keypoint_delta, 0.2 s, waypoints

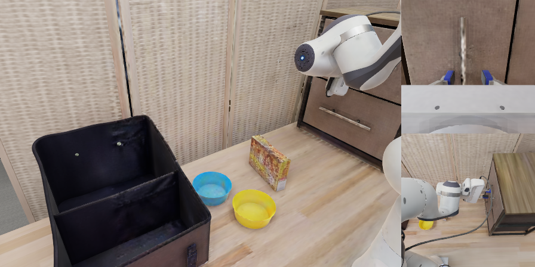R 508 243 848, 83 19 53, -16 98 -11, 48. Camera 588, 1 51 86, 100 -1 0

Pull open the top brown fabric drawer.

R506497510498499502502490504
